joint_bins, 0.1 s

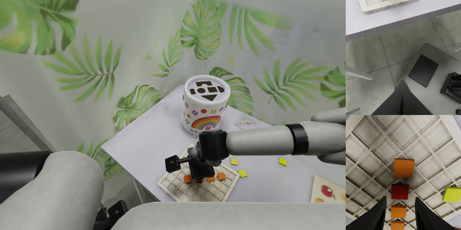R joints -47 31 -87 -117 -4 71 -41, 333 -28 49, 0 0 -100, 99 14 0, 35. L joints 15 105 -57 -133 13 -17 8, 185 189 26, 38 -60 -71, -84 -54 0, 0. Torso joints 640. Base. Camera 66 58 619, 69 0 -72, 0 -100 0

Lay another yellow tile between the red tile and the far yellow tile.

123 139 126 125 126 117 128 102 128 128 128 128 128 128 128 0 128 128 128 128
